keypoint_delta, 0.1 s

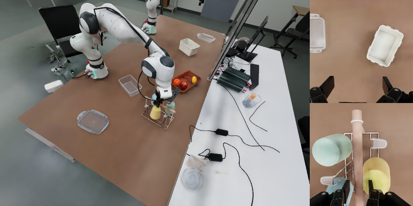R 80 692 496, 0 100 1, -54 1 -84, 38. L 522 408 1619, 4 100 -1, -53 1 -85, 88. Camera 868, 6 81 59, 100 -7 0

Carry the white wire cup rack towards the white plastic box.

R503504500498501494503500502 L500500500498500496502500504
